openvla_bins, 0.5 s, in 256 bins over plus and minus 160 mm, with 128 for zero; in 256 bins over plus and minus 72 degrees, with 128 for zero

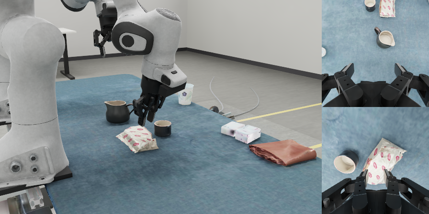R -44 35 1024, -19 84 51, -63 30 -72, 33. L -177 -204 1294, 18 98 0, -86 15 -48, 85. Camera 427, 0 -95 -30

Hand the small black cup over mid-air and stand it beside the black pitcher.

152 106 143 118 82 93 86 128 128 128 128 128 128 255
